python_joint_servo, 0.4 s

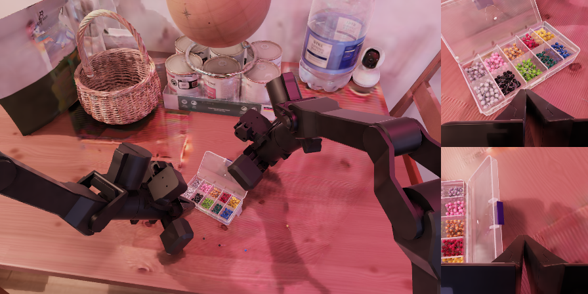R joints 23 125 90 -29 -21 -32, 442 -51 53, 23 48 -84, 87 -50 -5, 0. L joints -28 107 38 27 20 21, 334 60 24, 45 -62 -64, -83 -55 -5, 0. Camera -34 -50 632, 66 8 -75, 12 -99 0
right.servo_j([0.394, 2.188, 1.571, -0.509, -0.364, -0.554])
right.gripper.move(0.000)
left.servo_j([-0.489, 1.872, 0.658, 0.464, 0.346, 0.366])
left.gripper.move(0.000)

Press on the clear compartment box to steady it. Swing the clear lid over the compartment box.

right.servo_j([0.413, 2.144, 1.530, -0.500, -0.360, -0.527])
left.servo_j([-0.488, 1.880, 0.658, 0.480, 0.348, 0.366])
